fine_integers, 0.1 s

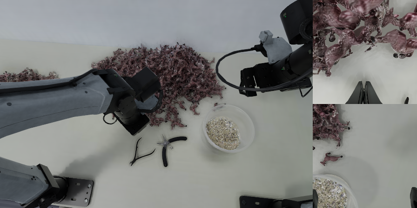R 309 -239 138, 20 4 -98, 23 -97 1, 97. L 215 109 13, 1 -1 -100, -68 -74 0, 4. Camera 60 -1 548, 40 8 -91, 9 -99 -5
30855,-23867,13793,-30864,-3612,-3144,9747,21513,10934,1311,29223,-11352,288,422

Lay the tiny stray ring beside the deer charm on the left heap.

30857,-23867,13791,-30865,-3612,-3144,9787,21194,11142,3962,29334,-11405,23,0
